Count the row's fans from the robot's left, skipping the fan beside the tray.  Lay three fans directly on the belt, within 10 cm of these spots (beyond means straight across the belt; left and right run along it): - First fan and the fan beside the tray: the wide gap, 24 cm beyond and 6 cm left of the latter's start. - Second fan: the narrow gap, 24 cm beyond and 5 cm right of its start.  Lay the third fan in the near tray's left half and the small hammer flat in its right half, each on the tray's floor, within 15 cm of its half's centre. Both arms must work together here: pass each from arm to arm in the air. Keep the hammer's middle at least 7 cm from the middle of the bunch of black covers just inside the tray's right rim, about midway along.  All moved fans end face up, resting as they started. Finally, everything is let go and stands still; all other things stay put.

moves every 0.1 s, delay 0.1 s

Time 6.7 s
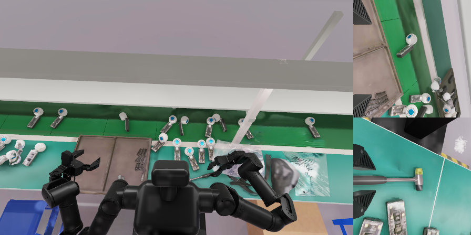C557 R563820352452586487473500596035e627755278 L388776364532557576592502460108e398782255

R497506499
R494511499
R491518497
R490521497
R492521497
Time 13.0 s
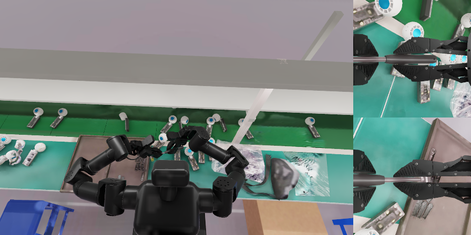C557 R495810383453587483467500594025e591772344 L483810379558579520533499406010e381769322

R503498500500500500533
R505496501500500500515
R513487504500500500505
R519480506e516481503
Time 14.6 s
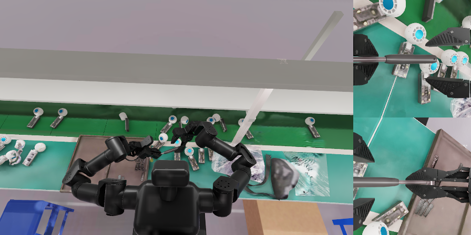C557 R505801385455588483460498592061e600763344 L479811378558579522537499407010e379767317

R545507498511477491500e528475489 L439503497500480500491
R550508498511476490500e528473487 L431506496500478502491
R551508498512475490500 L428507493500477502491e503518419
R550508498512474490500 L419512494500473501491e516531409
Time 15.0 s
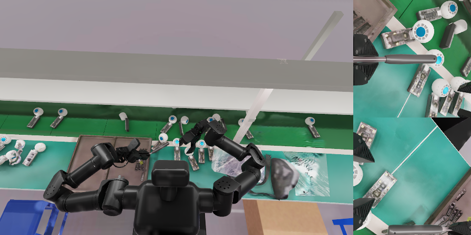C557 R523804384472595485430491571061e610755339 L459812377551578536558499419010e370757296

R550507497511475490500 L414517493499471502491e522522411
R550507498512475490500 L428524491498476502491
R550507497512475490500e518479483 L444526493499481500491
R548507497511476491500e516480484 L457530494499485499491
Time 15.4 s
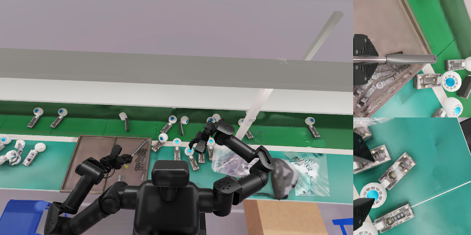C557 R543807383489599495407492536061e617749333 L429819375534578552583501444010e378766267

R547506498511477491500 L469530496499490500491
R535505498508483493500 L486527495499496499491
R525503499505488495500 L496523495
R512501500503494498500 L501516496
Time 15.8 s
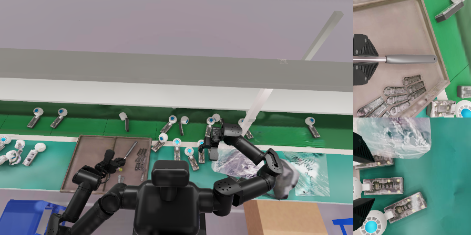C557 R559809383499600507400499506061e622743327 L418829374527578556589501455010e383766258

R504500501 L501510497
L502505498
Re501495501 L502503498
Re501495501 L502502498
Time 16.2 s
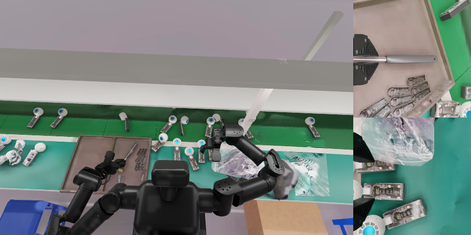C557 R561809383500600509400500503061e623743326 L418832373528578556589500455010e383766257

L501502498
L501502498
L501501499
hold
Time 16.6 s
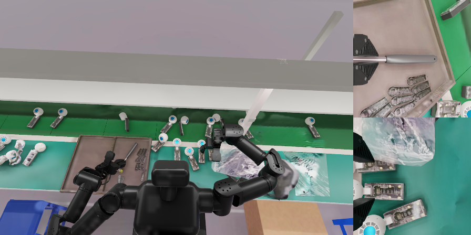C557 R561809383500600509400500503061e623742326 L418832373528578556589500455010e383766257

hold
hold
L500500500499500500522
L500500500499500500522
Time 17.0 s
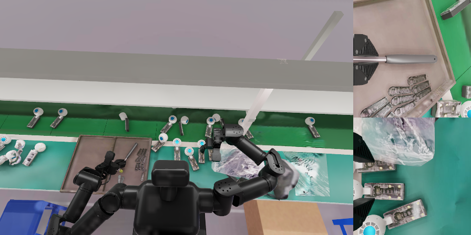C557 R561809383500600509400500503061e623741326 L418832373528579555589500455011e383766257

L499496500500499501518
L498494498500499501507
L495481495
L491473489500501501500
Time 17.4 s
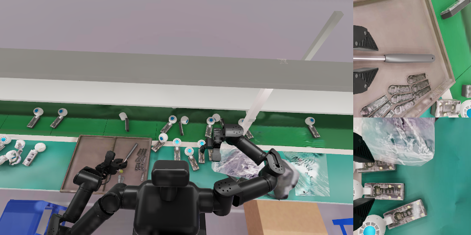C557 R561809383500600509400500503061e623741326 L418830372528579555589500455030e383765257

L492466487499502502500
L495464485498502502500
L512472501498503503508
L528482515498503504508
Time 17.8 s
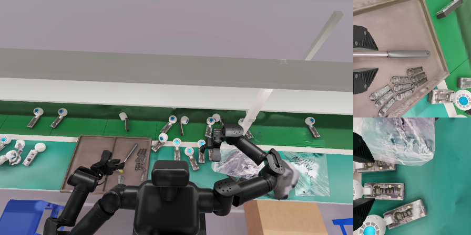C557 R561809383500600509400500503061e623741326 L418819366529581551588499452031e383763257

L544488528499505503512
L552495533498506502508e483512589
L554496537498506503511e477481593
L552500536496505503508
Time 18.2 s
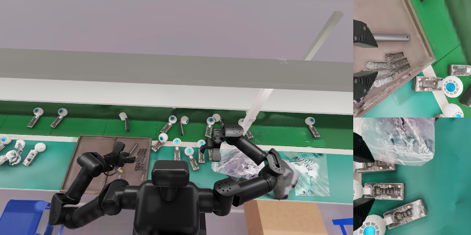C557 R561809383500600509400500503061e623741326 L437815378529584547585500447043e376769284

L551504534495505503512
L552505535495504504509e529511586
L558506538496505504512e545524585
L562507539497507504509e552520580
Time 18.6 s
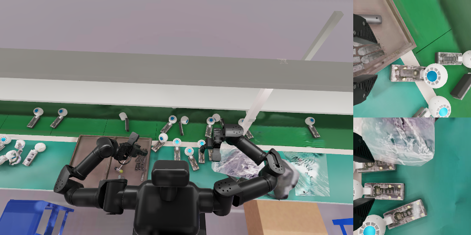C557 R561809383500600509400500503061e623741326 L455816391529587540583499444055e376765313

L546507527498506503508e539507554
L527508517498503502500
L510506508
L503502501
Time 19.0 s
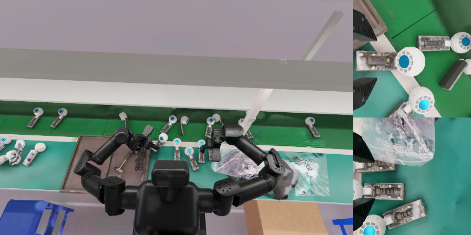C557 R561809383500600509400500503061e623741326 L471819401529589536579499439064e390770334

hold
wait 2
L503506503
L507511506500501501500
L514516508
